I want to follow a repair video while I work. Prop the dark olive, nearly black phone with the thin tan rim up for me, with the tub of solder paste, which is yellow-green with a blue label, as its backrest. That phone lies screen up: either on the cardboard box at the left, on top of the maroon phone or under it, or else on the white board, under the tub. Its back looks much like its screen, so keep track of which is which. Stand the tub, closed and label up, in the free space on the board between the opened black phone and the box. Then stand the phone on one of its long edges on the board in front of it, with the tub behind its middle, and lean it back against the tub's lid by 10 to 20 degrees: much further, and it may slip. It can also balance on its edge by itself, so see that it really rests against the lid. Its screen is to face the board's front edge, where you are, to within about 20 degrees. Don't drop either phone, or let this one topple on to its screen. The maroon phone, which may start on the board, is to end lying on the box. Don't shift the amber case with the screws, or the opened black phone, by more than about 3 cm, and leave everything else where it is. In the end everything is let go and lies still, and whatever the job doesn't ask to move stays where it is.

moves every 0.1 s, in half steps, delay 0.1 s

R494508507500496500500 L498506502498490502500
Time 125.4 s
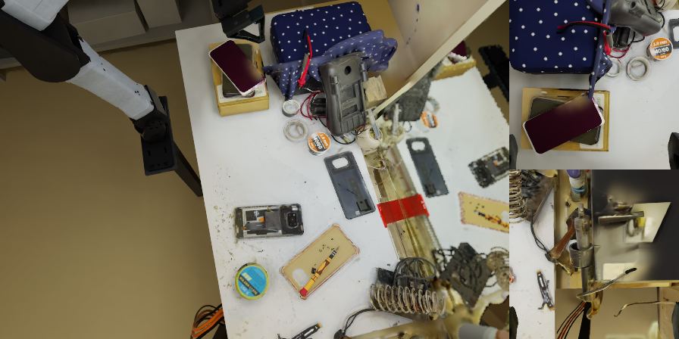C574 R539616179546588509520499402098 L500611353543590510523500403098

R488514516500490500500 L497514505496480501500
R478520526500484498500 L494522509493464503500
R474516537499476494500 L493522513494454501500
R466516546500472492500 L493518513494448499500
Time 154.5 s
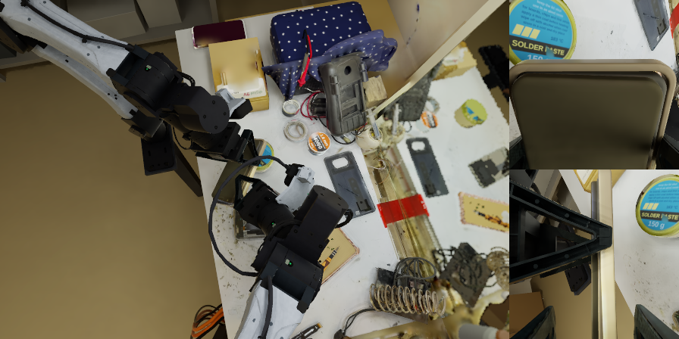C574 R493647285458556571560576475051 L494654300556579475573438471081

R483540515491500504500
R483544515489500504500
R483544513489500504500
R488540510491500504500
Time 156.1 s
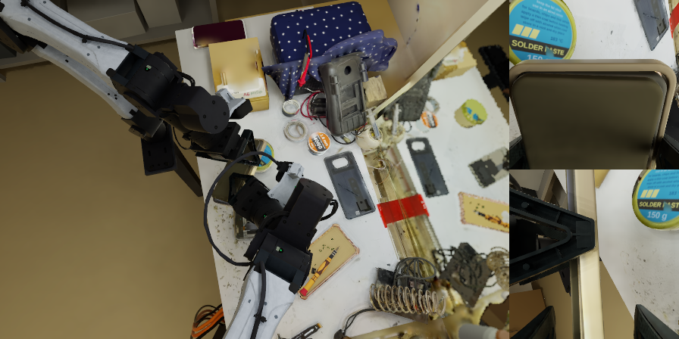C574 R489654288456559568558576472051 L494654300556579475573438471082

R501494504
R502494502
R501494504
R501494504
R502494502
R502496502
R502496500
R502498500500500500460
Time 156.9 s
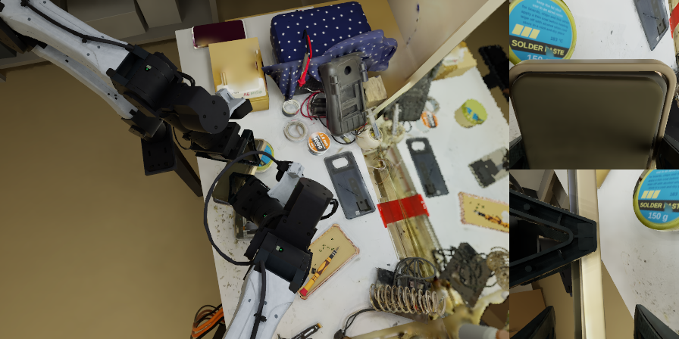C574 R489654288456558568558576472051 L494654300556579475573438471082

R500498500500500500460
R500500500500500500470
R500498500500500500484
R500500500500500500485
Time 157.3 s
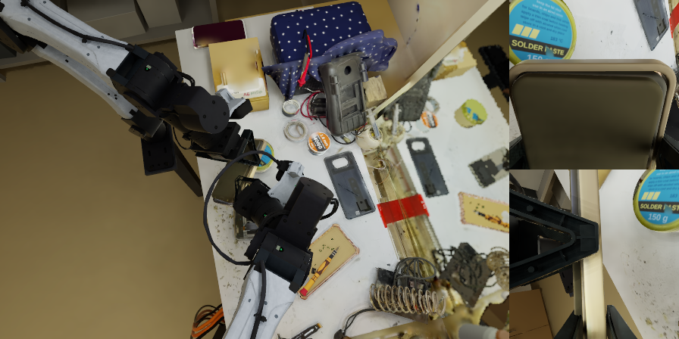C574 R489654288456559568559576472016 L494654300556579475573438471082

R500500500500502500485
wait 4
L498500500500500500517
L500500500500500500517
L498502500500500500512
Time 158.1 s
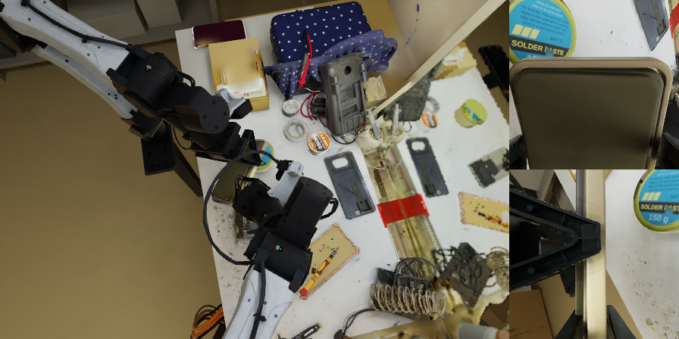C574 R489654288457559568558576471015 L494653299557578475573438472091

R497498497 L495506503
R497496497 L495508503
R497496497 L495508503
R497498497 L477484511
R497500497 L461462518
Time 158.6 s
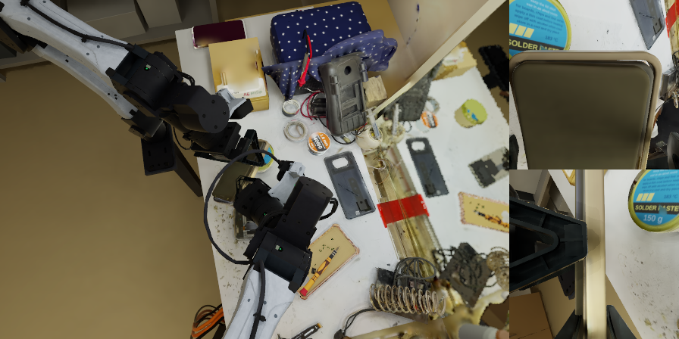C574 R490654288458560568558576469015 L493653299557579475573438471097

R499502496 L459444536504506499500
R499502496 L467438548507512497500
R501500496 L468450554510518502500
R503502497 L477472559513530505500
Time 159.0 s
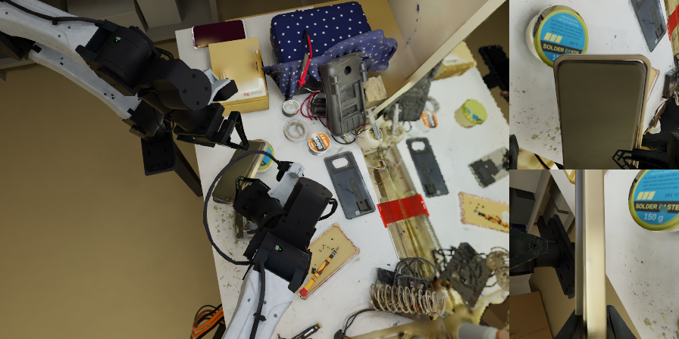C574 R490654288458560568558576470015 L486645307555581478575441470097

R503502497 L484490564517540506500
R503502497 L489500551516546503500
R503504497 L490502547517554506500
R502506498 L491504551517556506500
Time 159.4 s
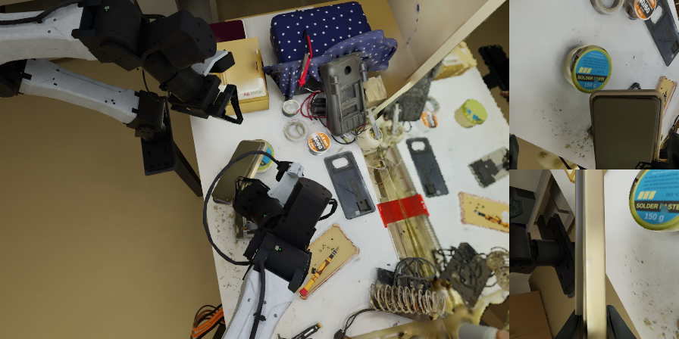C574 R489654288457559568558576471015 L483644321548586482576449460097

R502506498500496500490 L496500548516552503500
R502508500500494498490 L499500553516554499500
R499510504499490494490 L497500561518554500500
R499510506499490494490 L498502565518550500500
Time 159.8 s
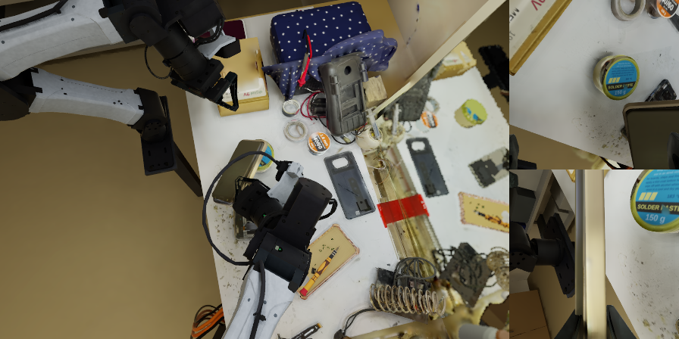C574 R489655288457559568560575472015 L481645331538591481572458444097

R501508515501486488490 L497502569518548502500
R501500525504484482490 L494502574518546502500
R500496531505480478490 L493504580518544502500
R500494527504484480490 L494504556514538501500
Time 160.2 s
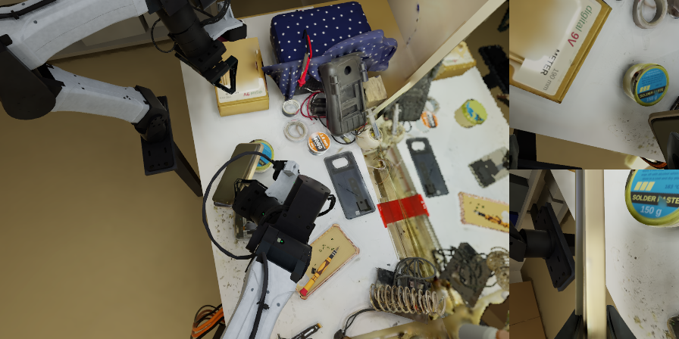C574 R488658288455563564564573474015 L480646344530594483563467430097

R500496527504484480490 L492504558516536501500
R500500527503482478490 L490502567516532503500
R500502531503480476490 L488506583517532506500
R500502527505484478490 L488506563511526504500
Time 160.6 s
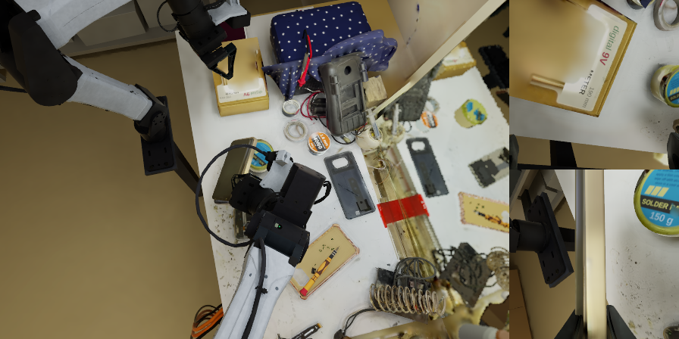C574 R487659290454566559571567480015 L480647355526596486553474419097

R503502525505484478490 L487506563511526504500
R503502525503482478490 L489506571513526505500
R500502531501480476490 L488508585515528507500
R500502527502484480490 L488508565511524506500
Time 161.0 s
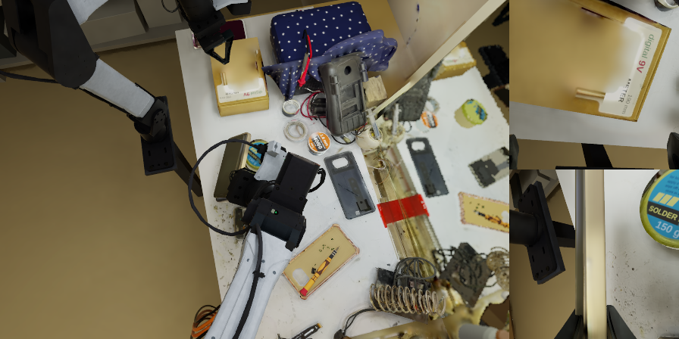C574 R486661292455570555578561486015 L478648366521597489545480413097

R501502525505482478490 L490508567511524504500
R501504525503482478490 L488506575513526505500
R500504529501480476490 L487510589515526505500
R501502525502484480490 L488510567511522504500
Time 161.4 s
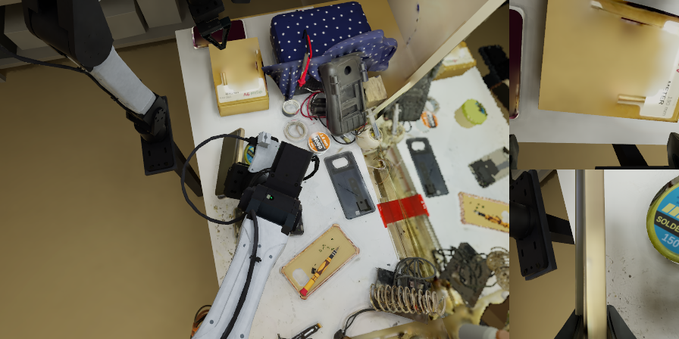C574 R485663295456574551584554494015 L477649378517598493536488408097

R501502525503482478490 L488512567509522504500
R503504525503482478490 L488514573511522506500
R500506529501480476490 L487520589513524507500
R501506523502484480490 L486518565507520506500
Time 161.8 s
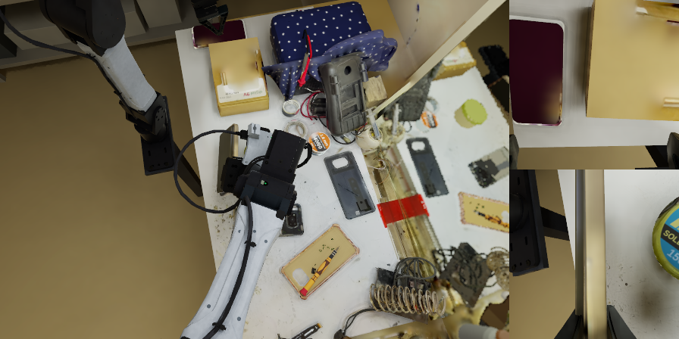C574 R484664297458578547588547501015 L476650389514599499527495404097

R510508521502484480490 L486532554505516503500
R518508520502484482490 L488542547504512501500
R520510521502486482490 L488548545502510502500
R519510518502486482490 L485550532497508503500
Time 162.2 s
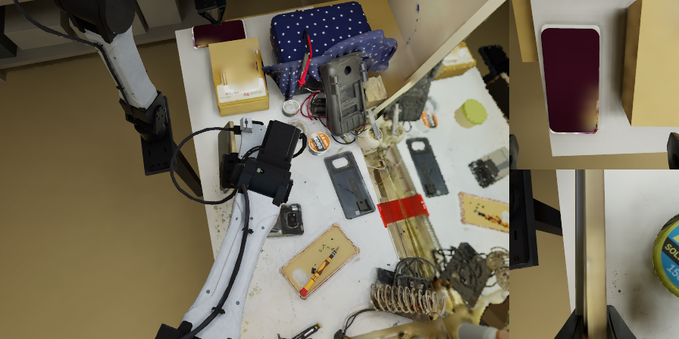C574 R485666299460581543591540509015 L475654399512599504521501402097

R515506514501488486490 L487542524495506503500
R517504514501490488490 L486538515496504501500
R517504514503492488490 L488536510496504501500
R518504512502494490490 L489536506494502501500
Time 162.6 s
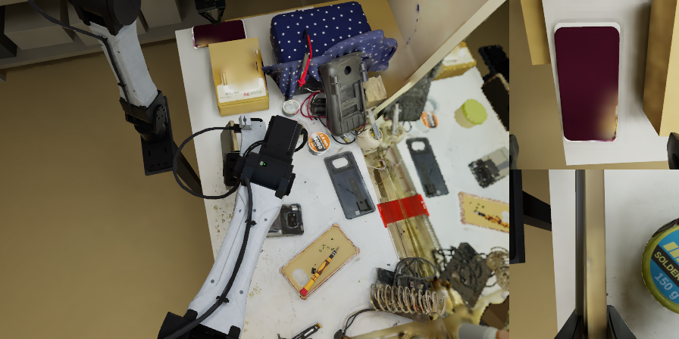C574 R486668301462583541592535514015 L474659404511599505518503402097

R519504508500494492490 L488538499491502502500
R520502510500496492490 L486542497489502502500
R521502509500496492490 L486542497489502502500
R521504509500496492490 L484542497489500502500
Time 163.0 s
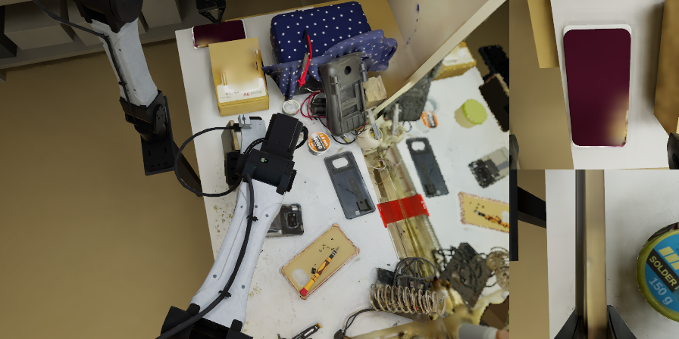C574 R487669301463584540593533517015 L474661406512599506517504402097

R519502508501498494490 L488538491489500502500
R517502508 L488532489489500502500
R515500505 L488528487490500500500
R515500505 L488528487492500500500
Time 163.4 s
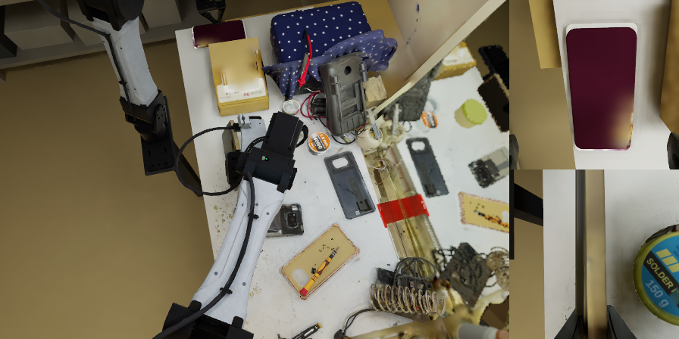C574 R488669301463584539593532519015 L474662407511599506518504402097

R515500505 L488528487492500500500
R515500505 L489526485489500502500
R513498505 L492520490492500500500
R512498503 L495514493494502499500
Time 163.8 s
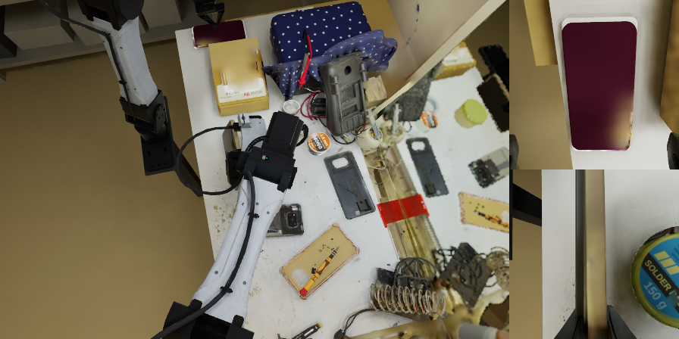C574 R488670302464584539593531519015 L473665407511599504518502402097

R510498500 L497506493
R506500499 L503502497
L503500497
hold
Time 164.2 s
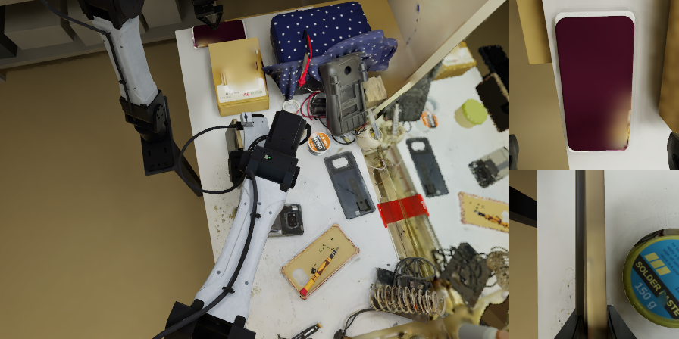C574 R490669302465585540594530519015 L472666406511599502517500401097

hold
hold
hold
R508500502 L502510498499498506500
R516502503 L506522499498498510500
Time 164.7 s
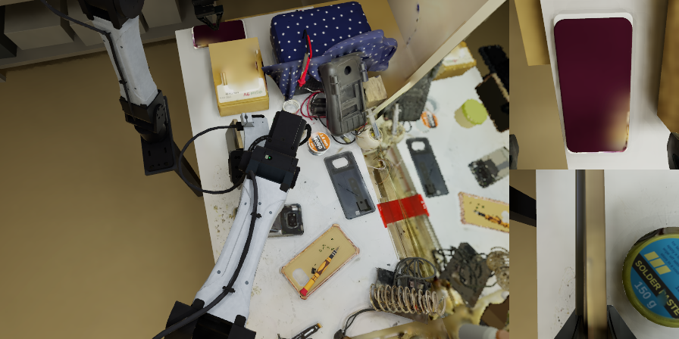C574 R490669302465585540594530518015 L472666406511599502517500401097

R520506504 L508538500497496516500
R522510503 L510548500499494522500
R512514501 L510552500499494522500
R504514501 L506548501502494519500
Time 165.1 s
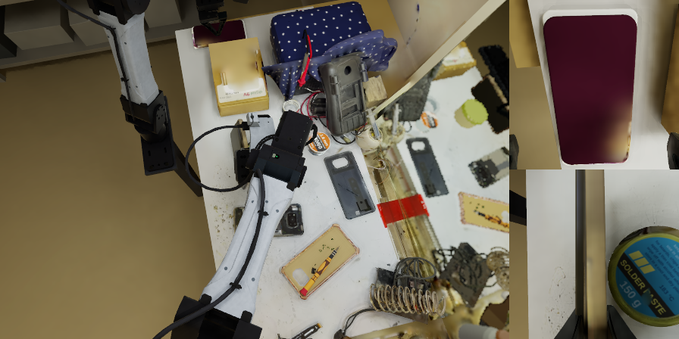C574 R493671303465585540594530518015 L474672405505600499517498402097

R500512502 L501534504503494515500
R500516500 L500526502504496511500
R500518500 L501524504505496507500
R498522498 L502524502503498507500
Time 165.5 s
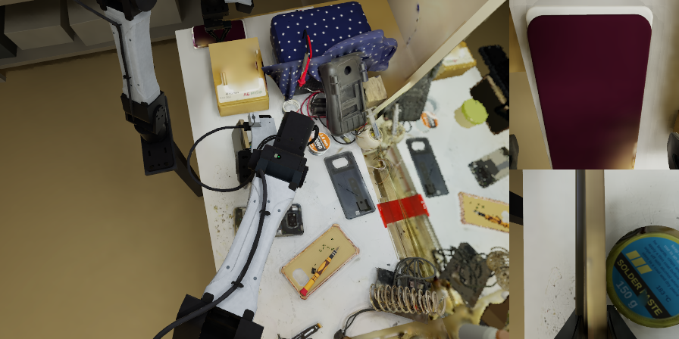C574 R493671303465585540594530518015 L474678405500600498519498402097

R499524496 L502522500503498507500
R497524493 L502514502503498505500
R496528491 L502512502503498505500
R498532491 L502514502503498505500
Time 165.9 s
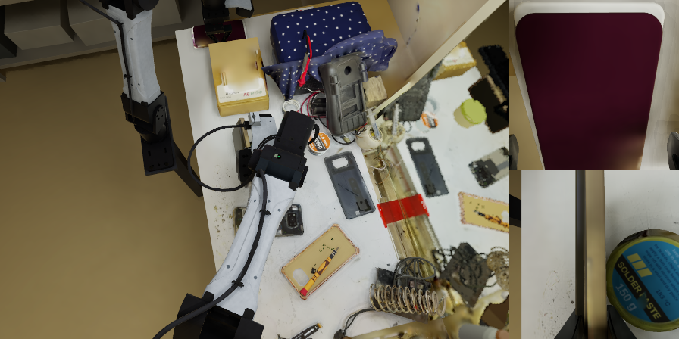C574 R494671304466584541594529519015 L474681405499600498519498402097

R496534489 L502520502503498505500
R496534489493498503490 L502516502
R496532489493498503490 L502510502
R496526489 L502504502
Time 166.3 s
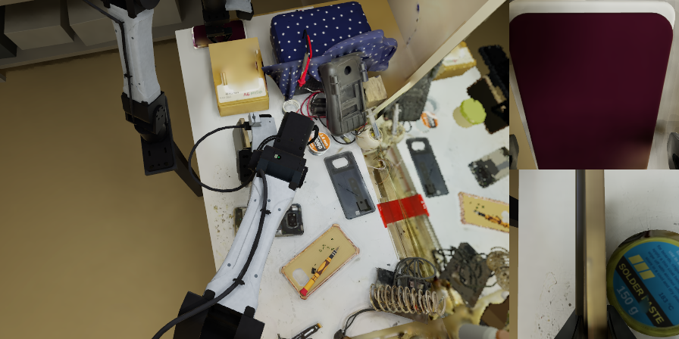C574 R494673304466584541594529519015 L474684405499600498519498402097

R498520489 L502502502
R498514489 L502502502
R498514489 L503500505503500505500
R498514489
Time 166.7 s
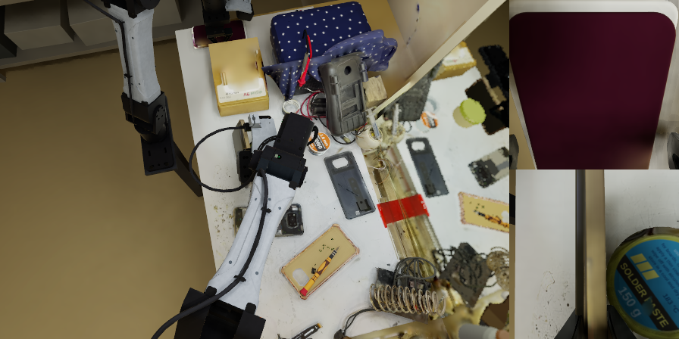C574 R494674304465585540594529519015 L474684405498600498520499402097

R498512491 L502500502
R498506498 L501498504
R498504498 L501496504
R498504498 L503496505
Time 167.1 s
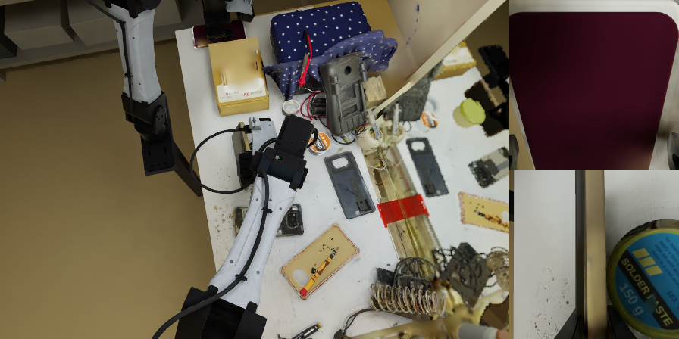C574 R494675303464585540593530519015 L474684405497600499520499402097

R498504498 L503496503
R498504498 L503496503
R499504496 L503496505
R498504498 L501496504
R498504498 L503496505
R498502498 L501496504
R498502498 L502498502
R498504498
R498502498
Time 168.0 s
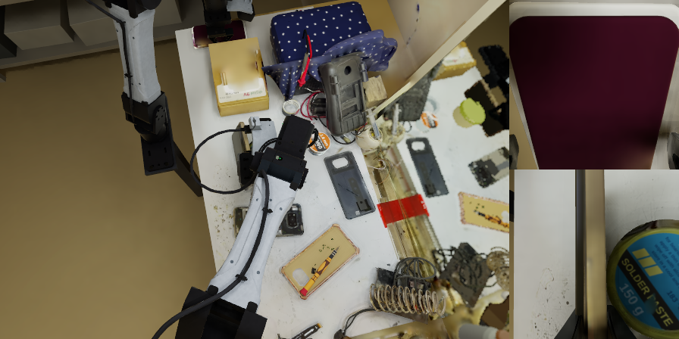C574 R494675303464585540593530519015 L474684405497600499520500402097

R499504496498500500525 L500500500500500500460
R498502498498500500525 L500500500500500500460
R500500498500500498520 L500500500500500500481
R501492506 L500500500502500498486
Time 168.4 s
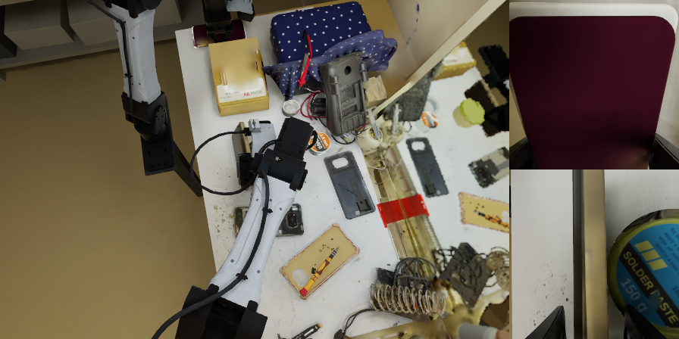C574 R493677302464585538593531519039 L474684405497600499520500402073

R501492504 L500500502502500498486
R501492504 L500500500500500500486
R503488505 L500470500500498500490
R503484505 L500442500
R505482505 L503416505502496498490
R505480505 L507398514509496496490
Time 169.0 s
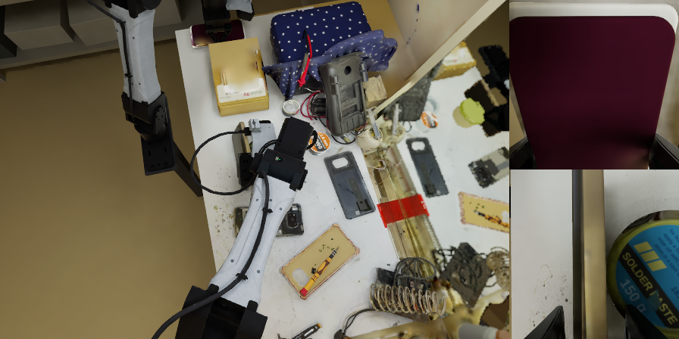C574 R493677302464585538593531519039 L474682404495600496520497402073

R507476506 L509386516511494494490
R509476508 L507406516514496493490
R510472510 L510418502514482493490
R510468512 L510426482509470496490
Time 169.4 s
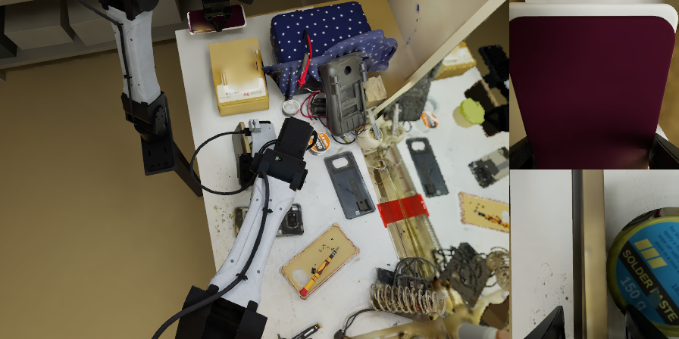C574 R493677302464585538593531519039 L474670405495600496521497402073

R512466513506500499500 L513440468509456496490
R512466513506500499500 L519452467513450495490
R514468513506500499500 L517466461511444496490
R515470514506500499500 L509482449504440499490
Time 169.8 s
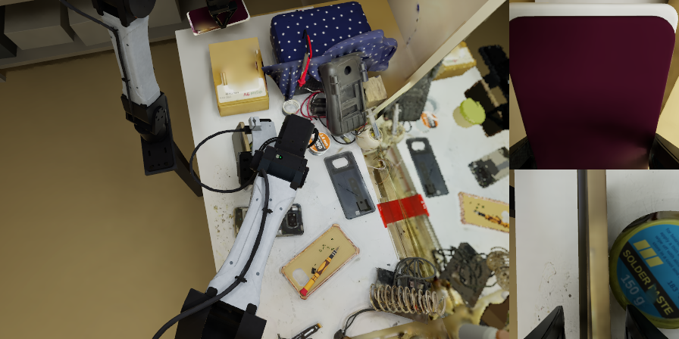C574 R494674302465586537593531518039 L476664402496600497536499407073

R516472512 L507490448502440498490
R516476510 L507490450502438498490
R517480508 L508488453505438497490
R517480508 L509488451505438497490
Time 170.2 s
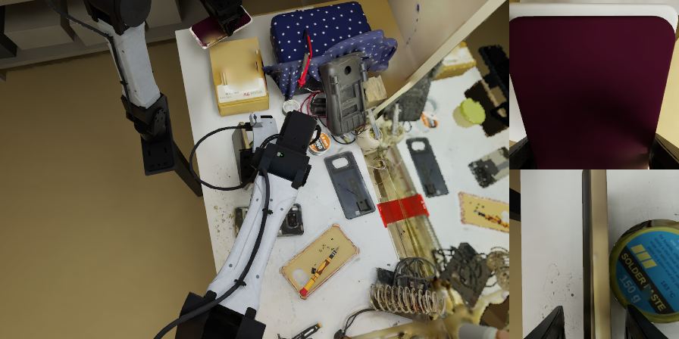C574 R494671302465586538594530518039 L479663394495600497563501422073

R517478508 L509490451504438499490
R517478508 L507492450502438498490
R520478504 L507492450505438497490
R520478502 L505492450505438497490
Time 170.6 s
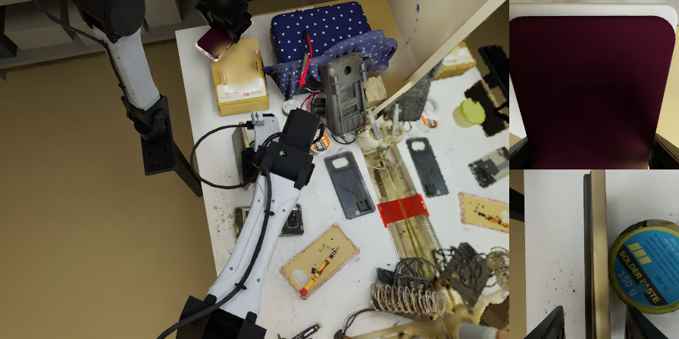C574 R495669302465586538594530518039 L481663388495600497580502440073

R520476500 L507492450505438497490
R518472500 L507492450502438498490
R518470500 L507494450502438498490
R518466500506500501500 L505496450502438498490
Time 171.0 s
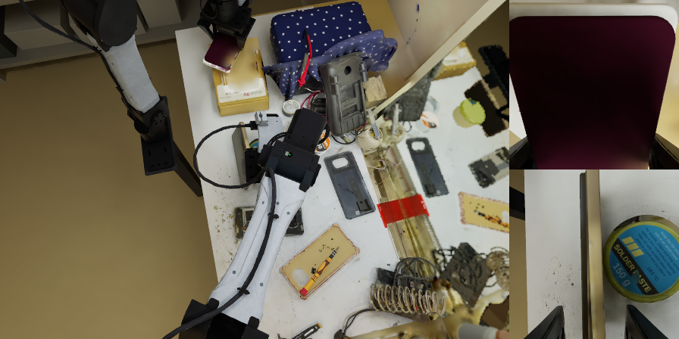C574 R497666301465586538594530518039 L483663380496600497594503467073

R518466502506500501500 L505496450502436498490
R516466501508498502500 L504496452503436497490
R516466503508498500500 L506504454503440497490
R512470503508498502500 L503510460503446497490
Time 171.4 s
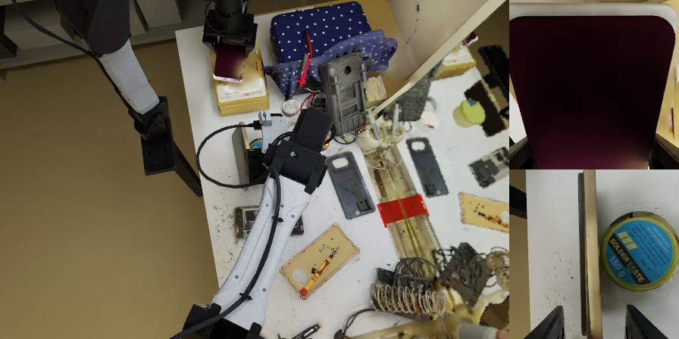C574 R499664299466586537594530518039 L485664373496600497600504494073

R511472504508498502500 L498510469500458498490
R509474506508500502500 L492512478500470500490
R509474506508500502500 L493514486500482498490
R507474506508500502500 L492516490502490498490
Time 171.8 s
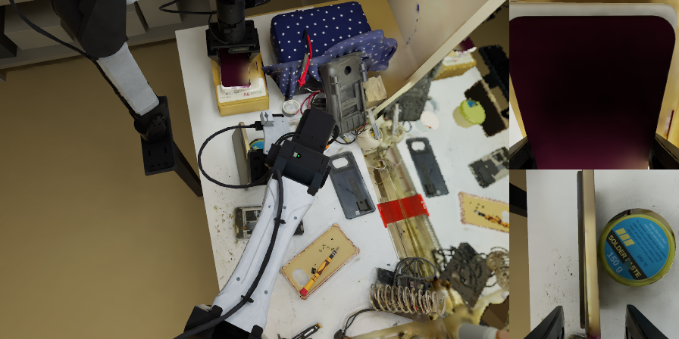C574 R499663299466586537594530518039 L486666369497600497599504513073

R507474506508500502500 L492514490500494498490
R507474504508500502500 L492514490
R507472504506500501500 L490516490
R507472504506500501500 L490516488
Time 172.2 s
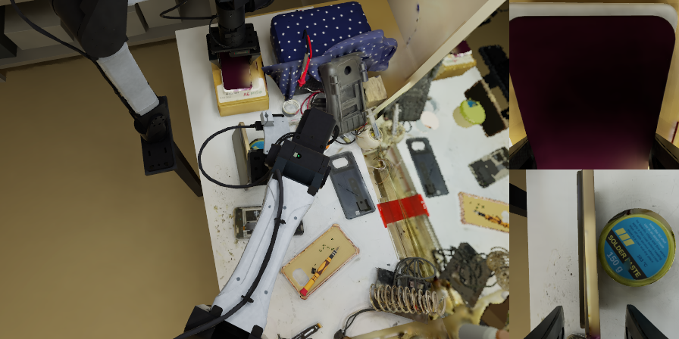C574 R500663299466586537594530518039 L486669369498600497599503516073

R507474508508498502500 L490510488
R503488505505498503500 L492504490
R500498502 L492502490
R496502499 L492502490
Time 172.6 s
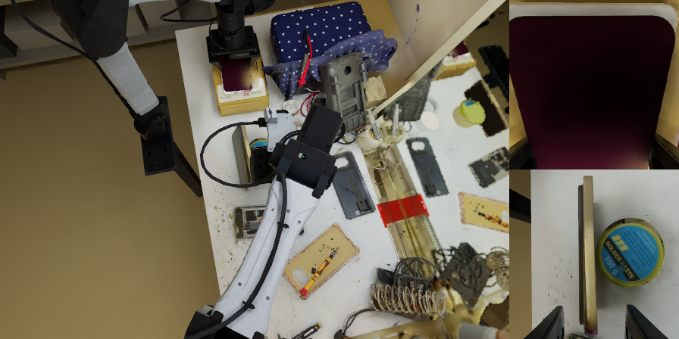C574 R501659300466585540594529519039 L486670369498600497599502517073

R496504499 L492502490
R498504500 L491502492
R500504500 L491502492
R500504500 L493502494
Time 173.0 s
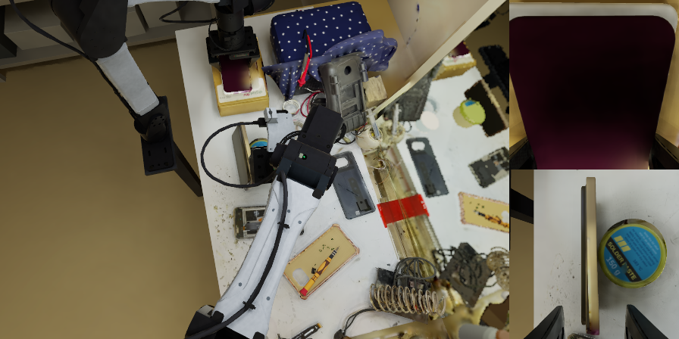C574 R501659299465584540593530519040 L486670369499600497598502517073

R500504502 L495502497
R500504502 L496502499
R500504500
R500506500
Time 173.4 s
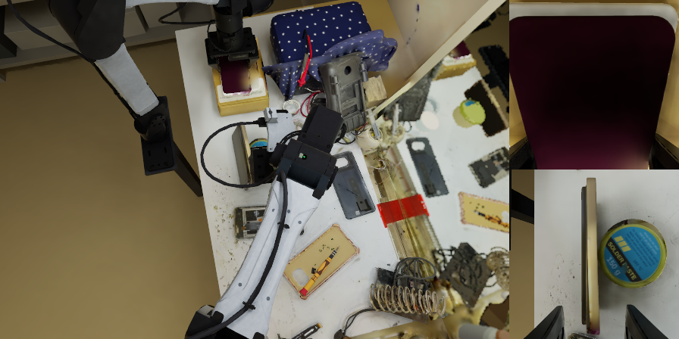C574 R501659300465584540593530519040 L486670368499600497598502517073

R500506500
R500506500
R500506500
R500506500
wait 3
L498500502502498502517
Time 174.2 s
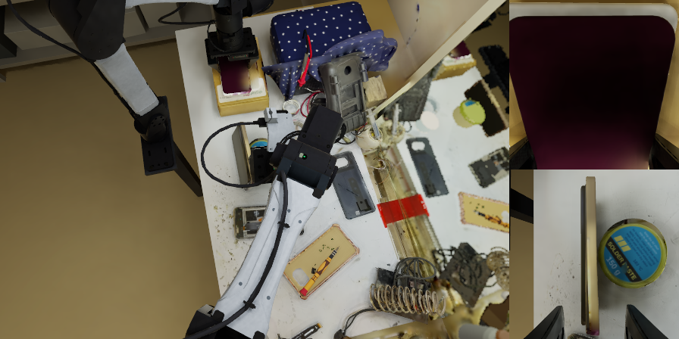C574 R501659300464584540593530519040 L486670368499600497598502517073

L498500502502498502517
L500500502502498502513
hold
L504498499
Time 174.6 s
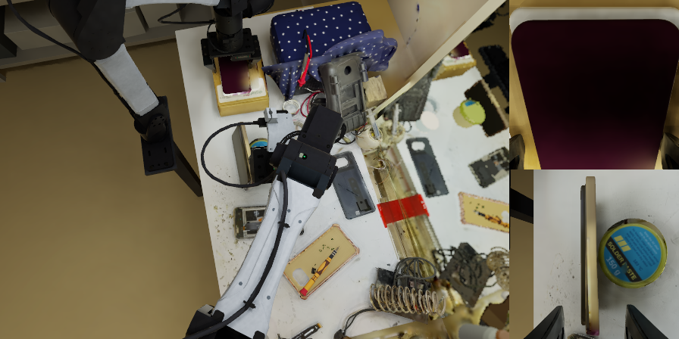C574 R501659300464584540593530519040 L485671368497600498599503517089

L504498499
L504474499
L504452499
L513420507501500494500
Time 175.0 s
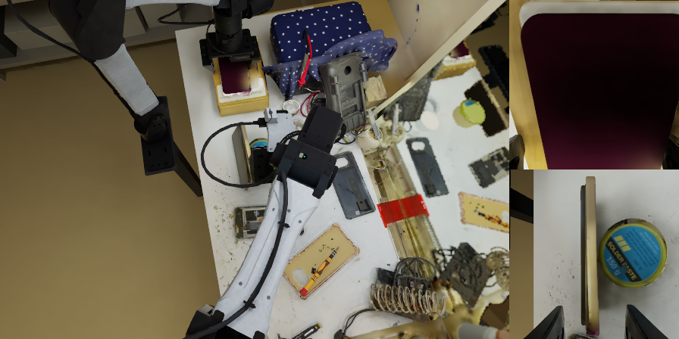C574 R501659300464584540593530519040 L483670367494600496598506518089

L520396512504500489500
L522400513507500487500
L522416513507500487500
L516448510504500489500
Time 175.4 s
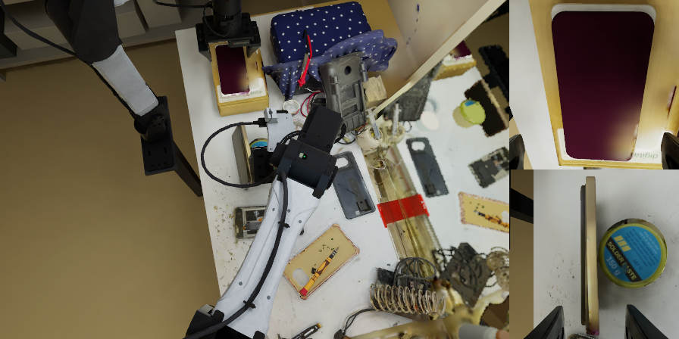C574 R501659300464584540593530519040 L484657367494600496598507518089

L515470507504500491500
L511480504502500492500
L511482504502500492500
L511482506502500492500
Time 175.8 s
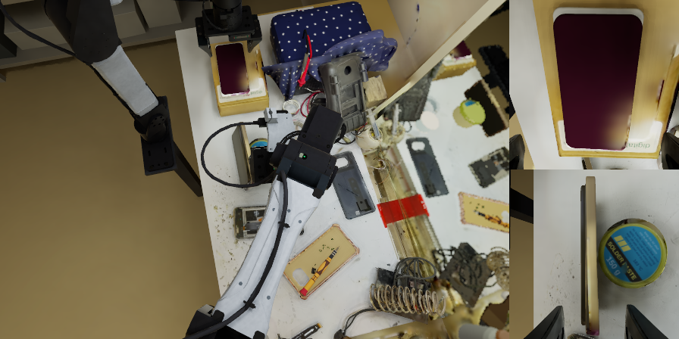C574 R501659300464584540593530519040 L484654368495600497598506518089

L511482506502500492500
L509486504501500494500
L506490501
L502494500
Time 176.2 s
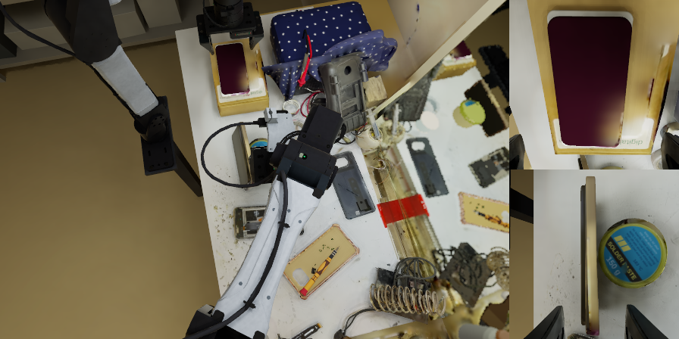C574 R501659300464584540593530519040 L486652368497600497598504518089

hold
hold
hold
hold
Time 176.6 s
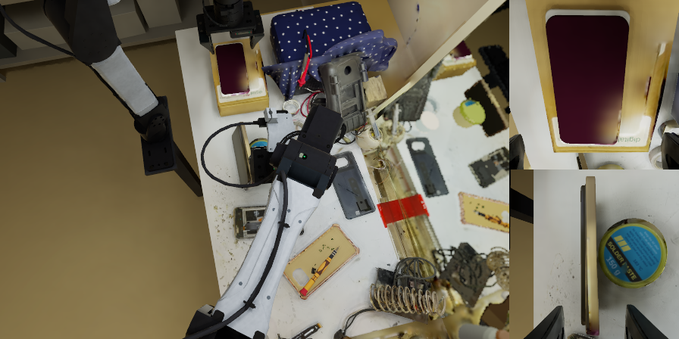C574 R501659300464584540593530519040 L486652368498600497598503518089

hold
hold
hold
hold
